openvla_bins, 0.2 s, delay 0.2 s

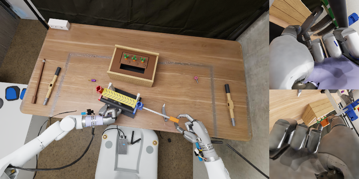R 212 159 700, -77 -21 60, -43 86 -26, 17, tips -60 -147 228, -57 -173 229, -30 -142 132, -10 -145 128, 10 -152 121. L -99 70 813, 43 -88 17, 90 41 -16, 5, tips -50 165 210, -50 180 213, -24 158 120, -4 160 116, 15 166 107. Camera 882, 0 -27 -96

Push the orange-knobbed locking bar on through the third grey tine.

128 128 128 128 128 128 0 128 128 128 128 128 128 128 128 128 128 128 128 128 128 128 128 128 128 128 128 128 0 128 128 128 128 128 128 128 128 128 128 128 128 128 128 128
